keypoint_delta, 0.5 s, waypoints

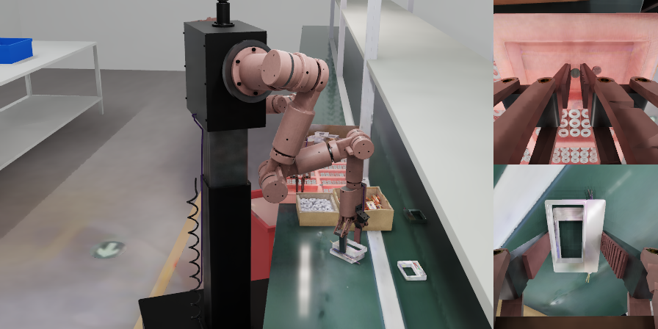R 305 814 1533, 1 100 -1, -75 0 -66, 57. L 194 814 1971, 0 100 -1, -100 0 4, 11. Base. Camera 849, 0 34 94, 100 0 0

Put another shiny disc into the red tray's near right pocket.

R498500503491501492509501509 L500501500505500500496500500 B500500500
